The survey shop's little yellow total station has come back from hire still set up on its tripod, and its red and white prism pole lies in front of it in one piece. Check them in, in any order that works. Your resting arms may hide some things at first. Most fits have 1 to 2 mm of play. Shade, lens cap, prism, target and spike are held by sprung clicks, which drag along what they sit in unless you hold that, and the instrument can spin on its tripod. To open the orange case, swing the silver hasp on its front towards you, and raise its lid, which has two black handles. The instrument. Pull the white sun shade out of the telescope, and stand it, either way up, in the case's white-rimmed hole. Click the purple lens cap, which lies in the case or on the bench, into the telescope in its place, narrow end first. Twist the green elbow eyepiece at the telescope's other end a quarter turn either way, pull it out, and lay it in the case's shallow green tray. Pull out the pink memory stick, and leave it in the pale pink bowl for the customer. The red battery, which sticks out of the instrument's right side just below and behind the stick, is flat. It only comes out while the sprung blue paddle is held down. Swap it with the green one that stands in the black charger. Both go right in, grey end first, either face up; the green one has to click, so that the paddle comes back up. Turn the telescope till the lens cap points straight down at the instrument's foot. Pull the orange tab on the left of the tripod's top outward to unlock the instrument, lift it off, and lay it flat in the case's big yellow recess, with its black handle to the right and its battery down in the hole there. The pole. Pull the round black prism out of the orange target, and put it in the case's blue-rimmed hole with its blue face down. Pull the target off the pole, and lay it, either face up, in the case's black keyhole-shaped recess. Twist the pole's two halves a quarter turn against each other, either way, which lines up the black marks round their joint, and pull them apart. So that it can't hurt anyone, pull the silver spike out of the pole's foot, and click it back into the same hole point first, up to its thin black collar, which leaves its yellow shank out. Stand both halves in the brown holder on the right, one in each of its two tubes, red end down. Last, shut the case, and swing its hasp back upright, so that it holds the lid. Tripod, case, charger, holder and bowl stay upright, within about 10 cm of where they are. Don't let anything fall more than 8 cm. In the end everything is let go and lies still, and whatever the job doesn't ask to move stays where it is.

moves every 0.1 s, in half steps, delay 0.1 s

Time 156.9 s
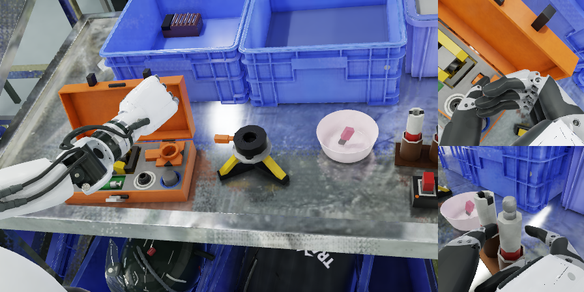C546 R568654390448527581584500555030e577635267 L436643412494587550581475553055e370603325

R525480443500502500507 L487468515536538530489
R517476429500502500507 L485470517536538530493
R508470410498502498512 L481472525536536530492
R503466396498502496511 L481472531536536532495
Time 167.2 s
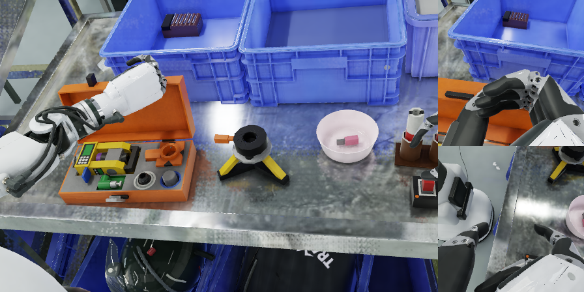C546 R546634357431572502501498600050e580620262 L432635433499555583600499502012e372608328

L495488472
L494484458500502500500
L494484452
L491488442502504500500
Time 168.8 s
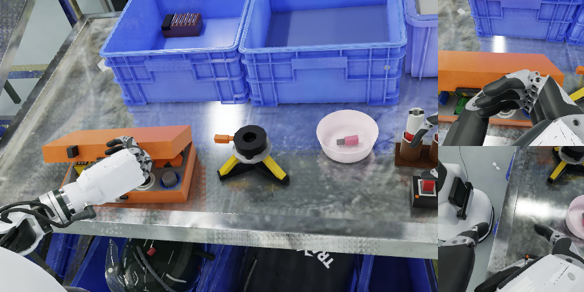C546 R546634357431572502501498600051e580620262 L427645390507554584600498492012e344608307

L496574464498504500500
L497570474
L497566482496504502500
L498552490
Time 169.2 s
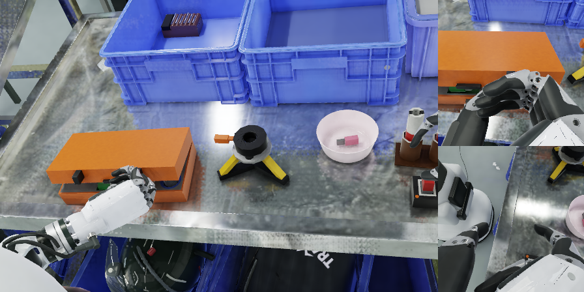C546 R546634357431572502501498600051e580620262 L426655384510554584599498490012e342613307

L498546492
L498528498e498518500
L498514500e498512498
L498504502
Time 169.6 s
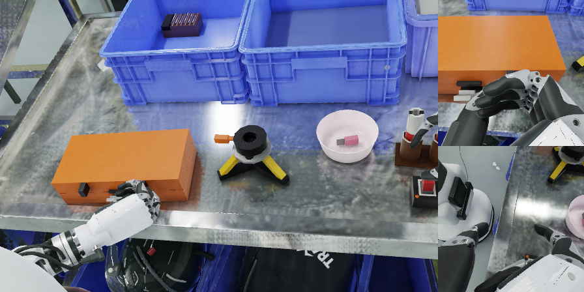C546 R546634357431572502501498600051e580620262 L426663382511555583599498488012e343617308

hold
hold
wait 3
L498502500500500500524
L498502500500500500524
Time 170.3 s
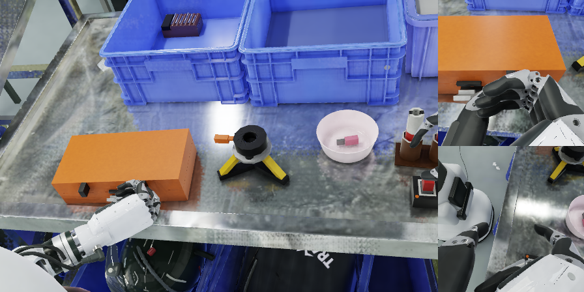C546 R546634357431572502501498600051e580620262 L426663382511555583599498488013e343617308

L500500500500500500513
hold
hold
hold
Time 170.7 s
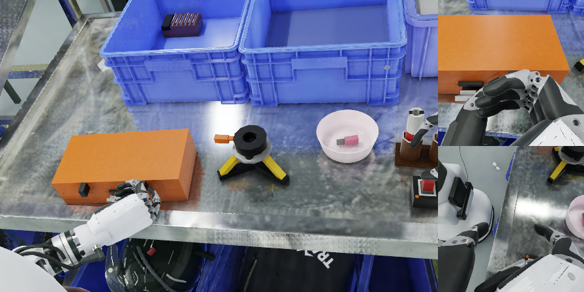C546 R546634357431572502501498600051e580620262 L426664383510555583599499489024e342617307

hold
L497494474
L491488448
L467476430500500500506
L446462423500500500506
L421490446500498500508
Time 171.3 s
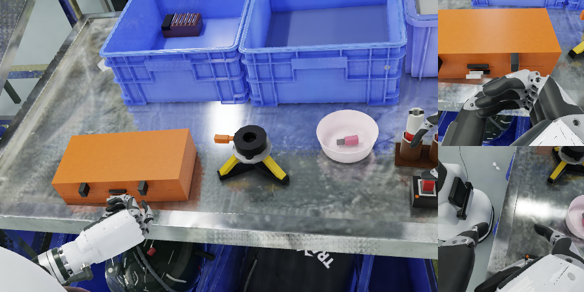C546 R546634357431572502501498600051e580620262 L422661371511556582599499488026e337616299

L407524472500498500507
L437540523498498500507
L475534561498496500505
L504518544
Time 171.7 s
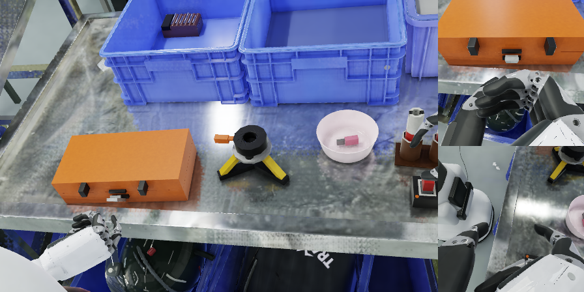C546 R546634357431572502501498600051e580620262 L409664370510556582599498489031e331617287

L507506512
hold
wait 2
L505504520
L508508538502498500500
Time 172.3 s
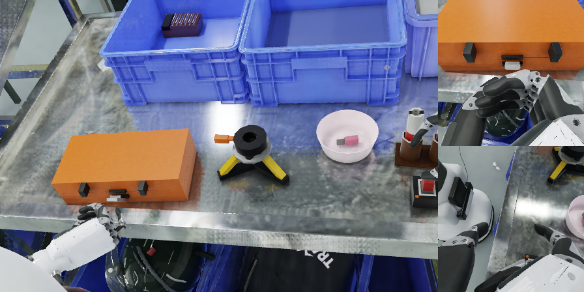C546 R546634357431572502501498600051e580620262 L409665374510556582599498489031e333617293

L508508538
L505508528
L503504514
L502502504
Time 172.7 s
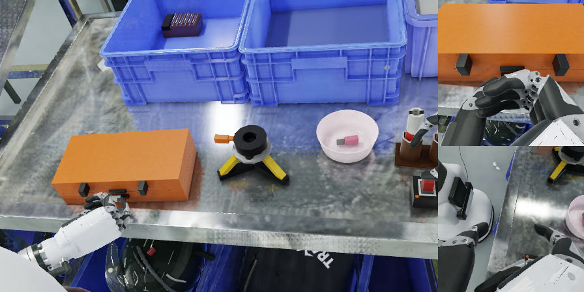C546 R546634357431572502501498600051e580620262 L410667380509555583599499490031e336618298

L502500500500500500466
L502500502500500500466
L500500502500500500485
L500500500500500500484
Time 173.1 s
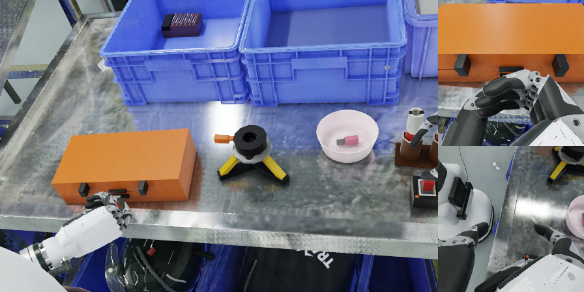C546 R546634357431572502501498600051e580620262 L410667380510555583599498490022e336617298

L500500500500500500484
L500496504486500503490
L500494506472500503490
L500492508468500504490
L500492508468500504490
L500492508468500504490
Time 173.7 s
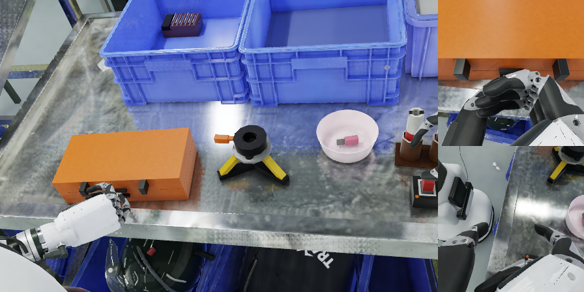C546 R546634357431572502501498600051e580620262 L411665382508570571599498490022e336614298

L500492508466500504490
L500494510466500504490
L500494510468502504490
L500494510468502506490
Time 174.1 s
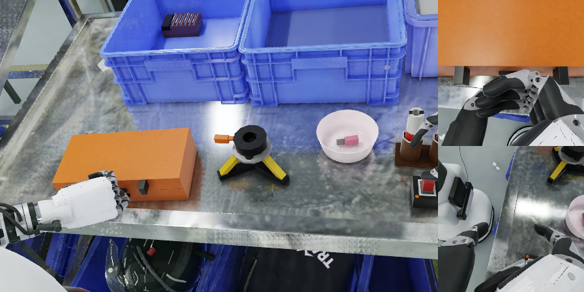C546 R546634357431572502501498600051e580620262 L411664383507585552599498490022e339609300

L501496512468500506490
L500496508482500503490e513494515
Le502504504
hold
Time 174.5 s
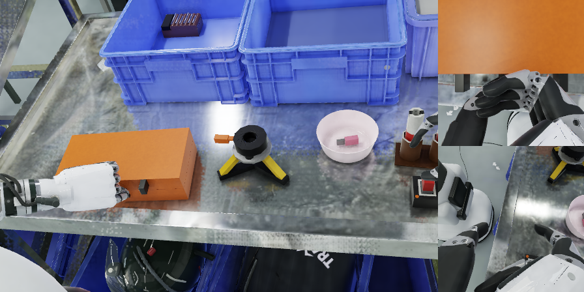C546 R546634357431572502501498600051e580620262 L411663385505593536599499490022e342606304

hold
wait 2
L498500500500500500522
L498500500500500500522
L498500500500500500517
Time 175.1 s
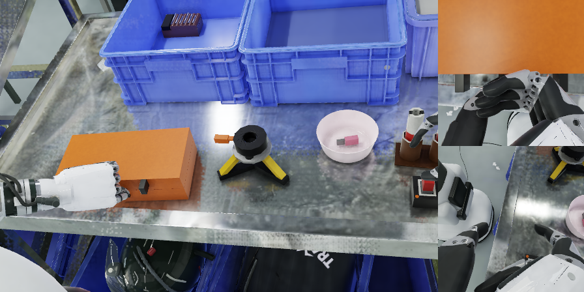C546 R546634357431572502501498600051e580620262 L411663385505593536599499490026e342606304

L500500500500500500505
hold
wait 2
L497482484
L494464468
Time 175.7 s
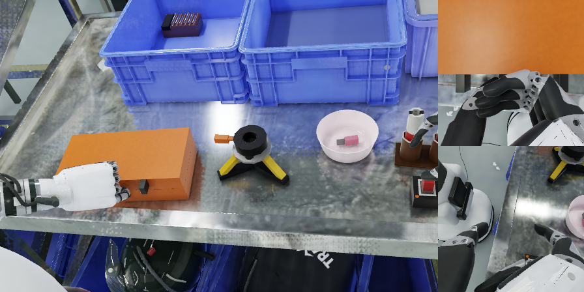C546 R546634357431572502501498600051e580620262 L411663384505593536599499490031e342606304

L490448468
L485444475
L481442479
L481440481
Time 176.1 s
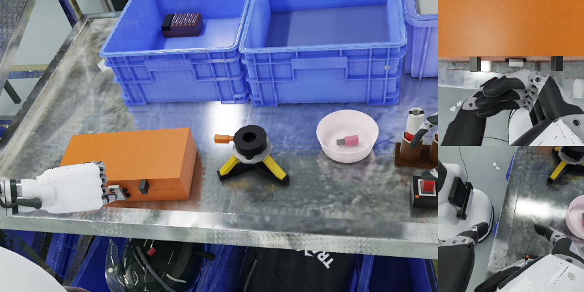C546 R546634357431572502501498600051e580620262 L408655378505593536599499490031e338604297

L481442483
L481444485
L490464492
L498484498
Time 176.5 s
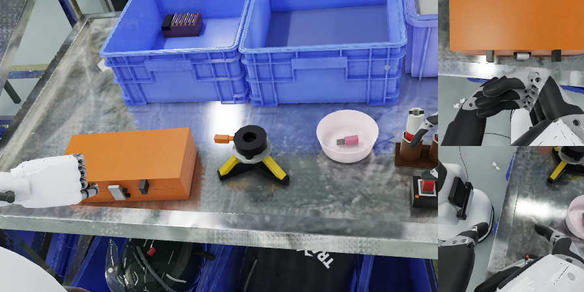C546 R546634357431572502501498600051e580620262 L404645375505593536599499490031e335603292

hold
hold
hold
hold
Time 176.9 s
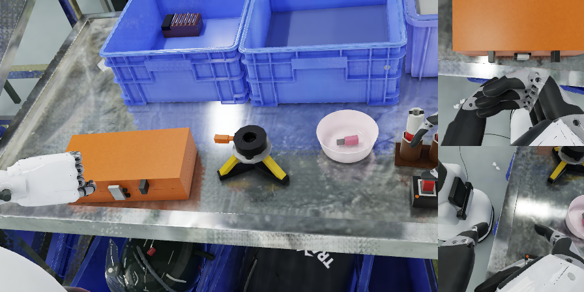C546 R546634357431572502501498600051e580620262 L404644375505593537599499490031e335603291

hold
hold
hold
hold
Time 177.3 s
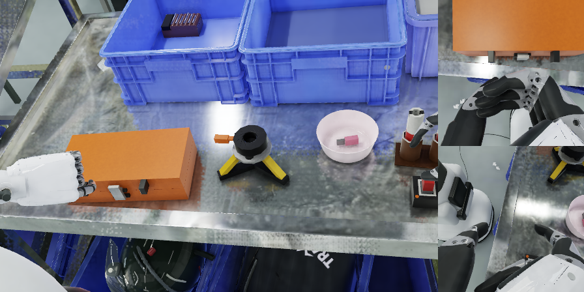C546 R546634357431572502501498600051e580620262 L404643375505593537599499490032e335603291

hold
hold
hold
hold
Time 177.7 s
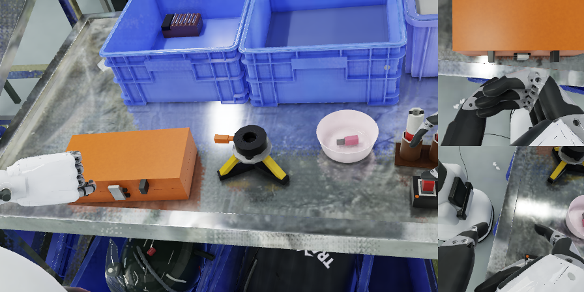C546 R546634357431572502501498600051e580620262 L404643375505593537599499490032e335603291

done
